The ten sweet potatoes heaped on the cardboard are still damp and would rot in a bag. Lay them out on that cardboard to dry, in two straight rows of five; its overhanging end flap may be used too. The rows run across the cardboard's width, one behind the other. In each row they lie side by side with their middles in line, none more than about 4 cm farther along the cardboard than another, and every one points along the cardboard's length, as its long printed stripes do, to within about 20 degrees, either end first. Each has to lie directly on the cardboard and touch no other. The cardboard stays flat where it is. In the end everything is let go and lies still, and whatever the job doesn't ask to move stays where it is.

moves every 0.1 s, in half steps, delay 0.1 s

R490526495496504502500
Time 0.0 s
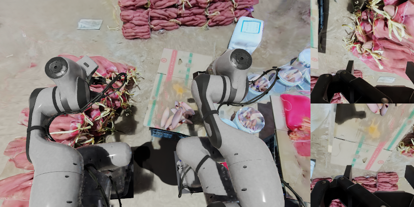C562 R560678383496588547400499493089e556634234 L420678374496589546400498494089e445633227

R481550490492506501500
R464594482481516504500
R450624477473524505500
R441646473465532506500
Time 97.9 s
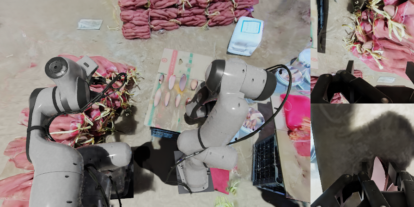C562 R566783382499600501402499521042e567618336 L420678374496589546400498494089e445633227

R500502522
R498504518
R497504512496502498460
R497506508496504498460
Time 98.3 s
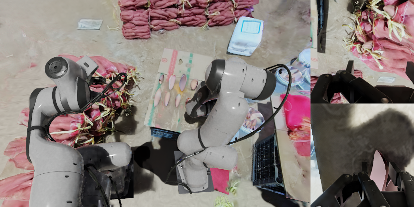C562 R566783385499600502402499521040e567618337 L420678374496589546400498494089e445633227

R497504506496504498462
R497504506496504498471
R497504506496504498472
R497504506496504498473
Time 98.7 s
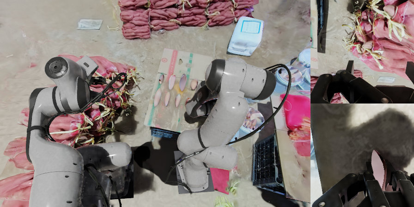C562 R566783385499600502402498521028e567619337 L420678374496589546400498494089e445633227

R497504506
R500504504
R500502504
R500502504
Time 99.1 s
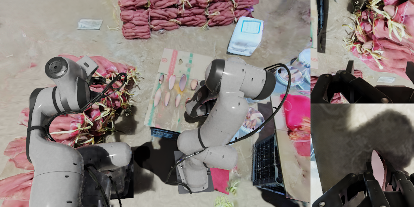C562 R566783385499600501403499523028e567619337 L420678374496589546400498494089e445633227

R500502504
R502490504
R504476502
R514468502498502500490
R526462499500504500490
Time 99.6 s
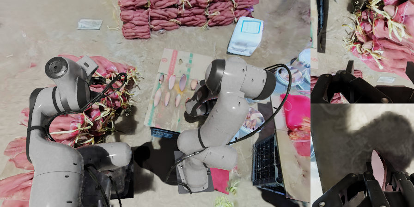C562 R566783385499600500403499523028e568618336 L420678374496589546400498494089e445633227

R539470496500506500490
R549480491500506498490
R541494488500506498490
R533506490498506498490
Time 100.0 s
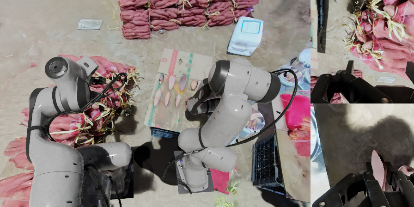C562 R570781386499600501404499527028e570618334 L420678374496589546400498494089e445633227

R521510492
R513516495
R504516500
R502514502
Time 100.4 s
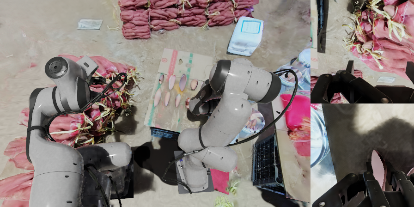C562 R573782385499600499405500530028e570618335 L420678374496589546400498494089e445633227

R500508504
R499508506
R499508506
R499508506
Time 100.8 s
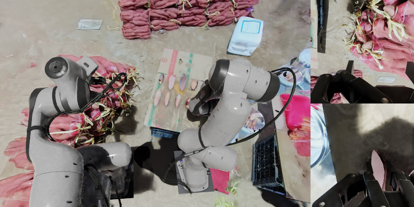C562 R573783384500600499404501529028e570619336 L420678374496589546400498494089e445633227

R499508506
R499508506
R499508506
R499508506
R499508506504498500520
R499508506504498500520
R499508506504500502520
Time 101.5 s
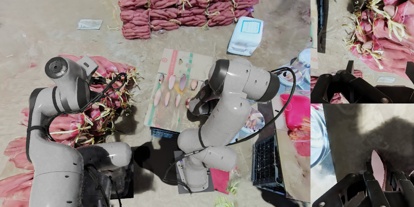C562 R573783384500600499404501529031e570619336 L420678374496589546400498494089e445633227

R500506504504500502512
hold
hold
R502496500
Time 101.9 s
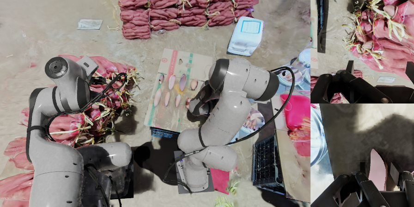C562 R573784385499600500404499529048e571620337 L420678374496589546400498494089e445633227

R502496498
R502496498
R502496498
R502496496
R502496496
R502462498
R500430498
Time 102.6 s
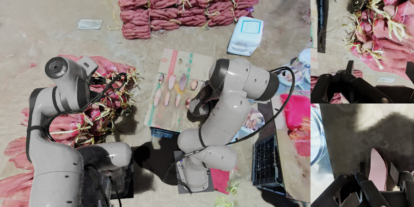C562 R573784386499600500404499529048e571619336 L420678374496589546400498494089e445633227

R501376506498500498505
R505334509496498496505
R505312531495494493523
R499308544495490493519
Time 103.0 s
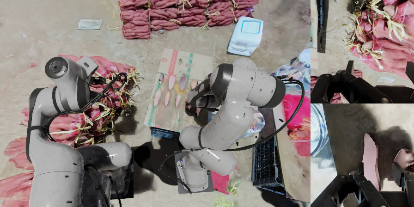C562 R573770391497600502405497530054e567613325 L420678374496589546400498494089e445633227

R492324570496488496533
R484342593496488500524
R480374596496490504515
R472402595495492508506
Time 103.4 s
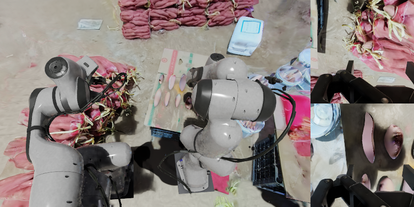C562 R575744402503600503403502526086e551607311 L420678374496589546400498494089e445633227

R472434575495494508500
R471456559493494507500
R474480535493496507500
R476494520493496507500
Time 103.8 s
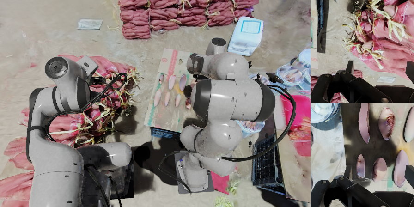C562 R574732414503600504403502523089e551607311 L420678374496589546400498494089e445633227

R477502510493498507500
R477502504491498505500
R478500502493498505500
R478500502493498505500
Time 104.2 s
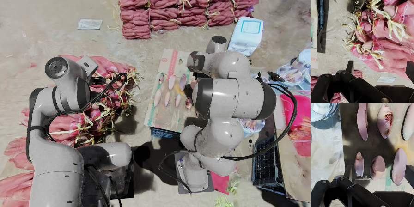C562 R574732415502600503403501523089e552607312 L420678374496589546400498494089e445633227

R481500504496498504500
R486500502
R492500501
R496500500
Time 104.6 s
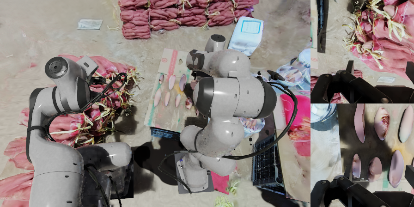C562 R572732415500600501402500521089e553608313 L420678374496589546400498494089e445633227

hold
hold
hold
hold
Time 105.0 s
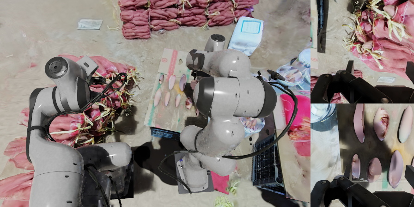C562 R571732415500600500402500521089e553608313 L420678374496589546400498494089e445633227

hold
hold
hold
hold
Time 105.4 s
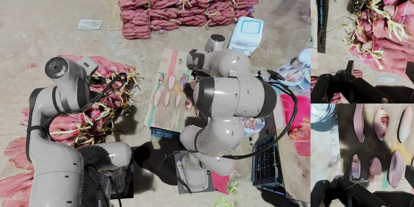C562 R571732415500600500402500521089e553608313 L420678374496589546400498494089e445633227

hold
hold
hold
hold
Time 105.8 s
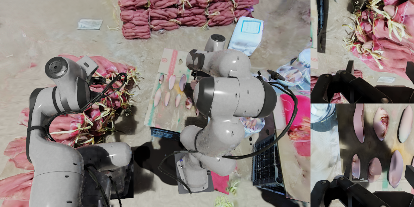C562 R571732415500600500402500522089e553608313 L420678374496589546400498494089e445633227

done
